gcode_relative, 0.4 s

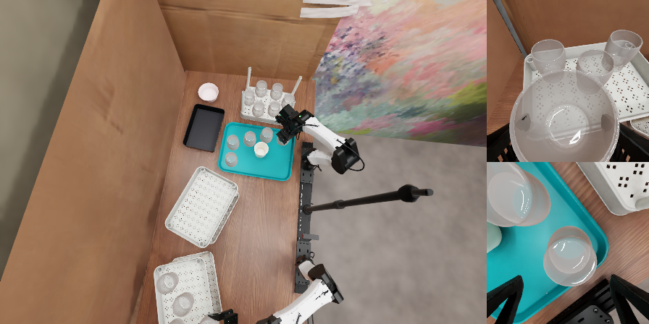R 136 -383 115, 10 -9 -99, -70 -72 0, 82. L 381 461 370, 81 10 -58, 12 -99 0, 70. Camera 314 125 1310, 3 -27 -96, -99 -11 0

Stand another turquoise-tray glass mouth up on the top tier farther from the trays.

T1 G91 G1 X1.1 Y-1.9 Z-11.2 A0.0 B0.0 C0.0 S82.3
T2 G91 G1 X28.2 Y12.4 Z-26.5 A-0.5 B0.6 C-0.1 S51.9
